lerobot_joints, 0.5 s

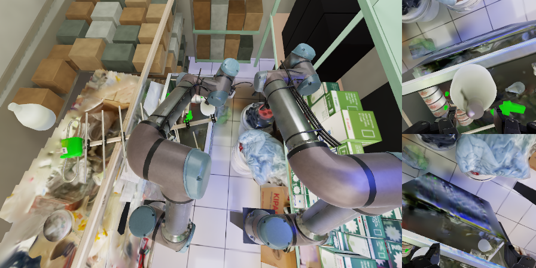R joints -83 -109 -87 -80 111 254, 588 -228 446, -15 36 -92, -93 -38 1, 86. L joints -106 -119 -84 -65 108 -80, 638 24 390, 13 29 -95, -91 42 0, 52. Camera 72 1 1226, 38 6 -92, 7 -100 -4
{"right_j1.pos": -83.2, "right_j2.pos": -109.4, "right_j3.pos": -86.9, "right_j4.pos": -80.4, "right_j5.pos": 111.1, "right_j6.pos": 253.8, "right_grip.pos": 99, "left_j1.pos": -105.7, "left_j2.pos": -118.5, "left_j3.pos": -83.7, "left_j4.pos": -65.1, "left_j5.pos": 107.7, "left_j6.pos": -79.8, "left_grip.pos": 60}

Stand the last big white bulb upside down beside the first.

{"right_j1.pos": -83.2, "right_j2.pos": -109.4, "right_j3.pos": -86.9, "right_j4.pos": -80.4, "right_j5.pos": 111.1, "right_j6.pos": 253.8, "right_grip.pos": 99, "left_j1.pos": -105.0, "left_j2.pos": -119.6, "left_j3.pos": -85.7, "left_j4.pos": -61.7, "left_j5.pos": 107.3, "left_j6.pos": -79.0, "left_grip.pos": 14}
